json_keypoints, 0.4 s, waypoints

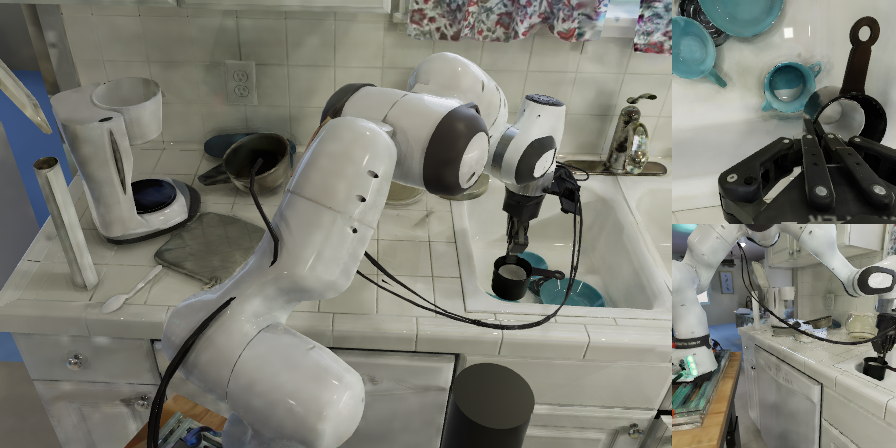R 681 -137 210, -7 -2 -100, -93 -36 7, 4. Camera -381 -305 1095, 69 37 -62, 48 -88 0
{"arm": {"points": [689.8, -134.5, 330.1, 692.7, -132.2, 209.5, 670.2, -140.9, 211.2]}}

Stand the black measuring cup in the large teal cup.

{"arm": {"points": [729.1, -128.0, 280.2, 730.2, -127.1, 159.8, 711.3, -134.7, 161.3]}}
